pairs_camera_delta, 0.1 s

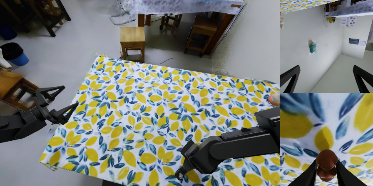R 227 270 550, 17 35 92, -67 -65 37, 34. L -273 14 473, 72 -57 39, -69 -64 34, 99. Base. Camera 646, 0 -52 -86

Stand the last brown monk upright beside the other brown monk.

R: position x=+38 y=+8 z=-5 rotation rx=-3.9 ry=-5.9 rz=-5.1 grip=-34 | L: position x=+0 y=+0 z=+0 rotation rx=-0.1 ry=+0.0 rz=+0.0 grip=+1 | base forward=+0 left=+0 turn_left=+0.0
